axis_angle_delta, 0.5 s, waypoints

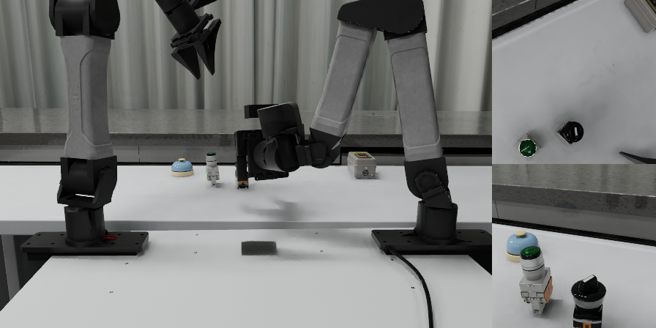R 239 13 58, 92 36 -16, 36 -93 -1, 59. L 309 119 274, 36 -49 -79, -56 -79 24, 41. Camera -742 17 307, 97 1 -23, 1 -100 -1

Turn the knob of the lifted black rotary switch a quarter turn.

right position: -0.4 -0.1 0.9; rotation: 0.47 -0.28 0.84 1.2; gripper: 5.8
left position: 0.0 0.0 0.0; rotation: 0.35 0.94 0.00 0.1; gripper: 4.1
